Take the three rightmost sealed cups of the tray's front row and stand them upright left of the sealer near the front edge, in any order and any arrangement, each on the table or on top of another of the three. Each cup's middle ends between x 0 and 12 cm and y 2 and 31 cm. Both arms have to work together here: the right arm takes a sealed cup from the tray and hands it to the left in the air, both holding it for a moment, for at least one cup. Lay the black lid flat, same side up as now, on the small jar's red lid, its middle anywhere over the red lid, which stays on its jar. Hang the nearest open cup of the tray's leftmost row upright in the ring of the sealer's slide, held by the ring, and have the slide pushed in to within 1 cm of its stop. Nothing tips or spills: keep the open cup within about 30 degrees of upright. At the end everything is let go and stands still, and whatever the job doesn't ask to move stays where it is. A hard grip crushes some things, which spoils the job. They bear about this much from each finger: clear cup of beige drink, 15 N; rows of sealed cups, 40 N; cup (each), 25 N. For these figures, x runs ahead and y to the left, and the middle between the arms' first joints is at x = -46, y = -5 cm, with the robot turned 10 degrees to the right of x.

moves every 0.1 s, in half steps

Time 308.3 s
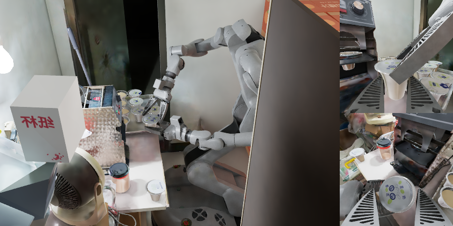C534 R473779642458571444420500560105e549734757 L473790645416511552553499585063e621752574

R519468541 L499504488500496500500
R531458558e525428574 L501508476500494500500
R533484581502504500500e560410590 L501516446500484500500
R522508601504508500500 L503522422500478500500
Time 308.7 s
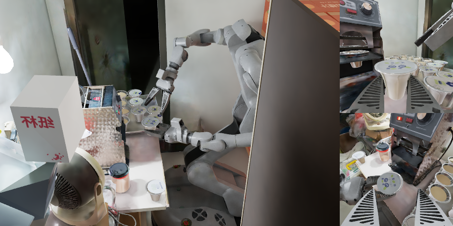C534 R476770654454569444421498562105e556723768 L473792638412511546546499589063e623752574

R531544609505508495500 L507532396502470498500
R537562609505508493500e628504524 L507538378502464498500
R544574622503510490500e650558496 L510540370502462500500
R550582637501514488500e665558488 L510540370500462500500
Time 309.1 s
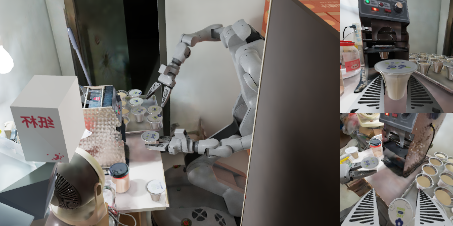C534 R476773674450568447424495565105e577719775 L474799614403511524524499597063e628751577

R552586651501516488500e669528486 L510540370500468500500
R550580649499516488500 L512538370502474500500
R537568629497516492500 L512534366502482500500
R524562614499514494500 L512528368500488500500
